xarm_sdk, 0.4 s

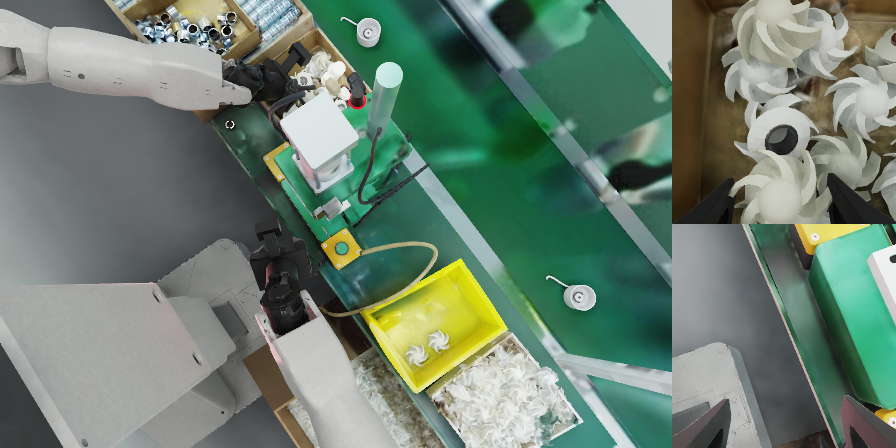R 336 35 132, 20 53 -82, 93 -36 0, 61. L 562 329 44, 50 6 -86, 10 -100 -1, 51. Camera 397 -85 1117, 6 9 -99, 82 -58 -1
right.set_servo_cartesian([335.6, 34.7, 132.0, -179.7, -34.8, 68.9])
right.set_gripper_position(577)
left.set_servo_cartesian([562.0, 329.0, 44.0, -179.5, -30.3, 5.3])
left.set_gripper_position(483)

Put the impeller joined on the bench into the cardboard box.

right.set_servo_cartesian([335.7, 34.5, 131.9, -179.7, -34.8, 68.9])
right.set_gripper_position(583)
left.set_servo_cartesian([559.9, 328.6, 43.7, -180.1, -30.2, 5.6])
left.set_gripper_position(625)
